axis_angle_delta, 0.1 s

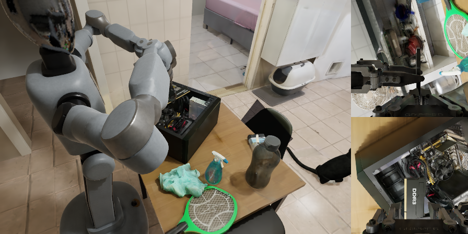R 374 -88 404, 31 37 -88, -11 93 35, 42. L 396 -76 413, 12 -93 -35, 29 37 -88, 4. Camera 73 -798 973, 31 68 -66, 91 -42 0

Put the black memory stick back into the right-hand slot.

right position: 0.0 0.0 0.0; rotation: -0.63 0.24 0.74 0.1; gripper: 4.7
left position: 0.2 0.1 -0.2; rotation: 0.73 -0.31 0.61 0.3; gripper: 0.0
